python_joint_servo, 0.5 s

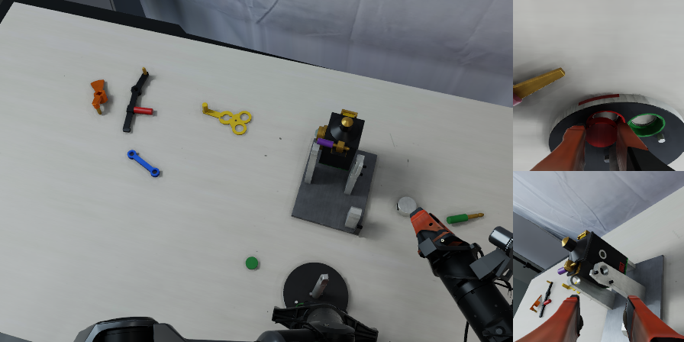R joints -12 93 -29 -59 -55 79, 375 -221 181, 80 53 -26, 17 -64 -75, 32. L joints -63 127 -91 23 54 96, 224 -107 28, 35 1 -93, -3 100 0, 22. Camera 68 -32 895, 41 10 -91, 25 -97 0
right.servo_j([-0.214, 1.628, -0.512, -1.024, -0.966, 1.377])
right.gripper.move(0.032)
left.servo_j([-1.097, 2.220, -1.589, 0.404, 0.946, 1.675])
left.gripper.move(0.022)

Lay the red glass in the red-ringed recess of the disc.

left.servo_j([-1.089, 2.223, -1.578, 0.400, 0.938, 1.680])
left.gripper.move(0.000)
